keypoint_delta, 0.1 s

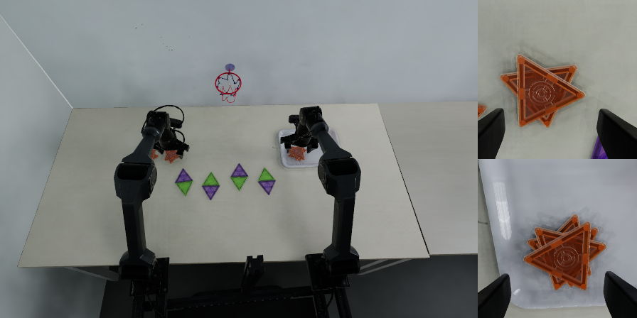R 258 965 590, 0 100 1, 100 0 1, 77. L -254 980 577, 0 100 0, 97 0 -25, 76. Camera 1024, 2 87 49, 100 -2 0

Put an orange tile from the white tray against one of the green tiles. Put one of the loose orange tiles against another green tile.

R500505503495500499504500499 L501505503504501500495501502
